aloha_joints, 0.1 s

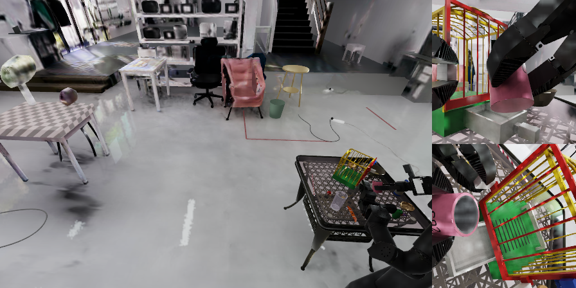R joints 0 -38 34 -133 -75 35 -44, 370 -31 87, 64 45 -63, 27 -89 -36, 50. L joints 9 36 -34 -110 -70 3 12, 414 40 100, 80 -60 0, 0 0 -100, 22. Camera -163 1197 1055, 77 -23 -59, -29 -96 0
[0.163, 0.620, -0.587, -1.917, -1.224, 0.046, 0.216, 0.23, 0.000, -0.669, 0.593, -2.326, -1.308, 0.612, -0.763, 0.53]

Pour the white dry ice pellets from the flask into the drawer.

[0.163, 0.620, -0.587, -1.917, -1.224, 0.046, 0.216, 0.00, -0.029, -0.607, 0.539, -2.294, -1.508, 0.647, -0.884, 0.08]
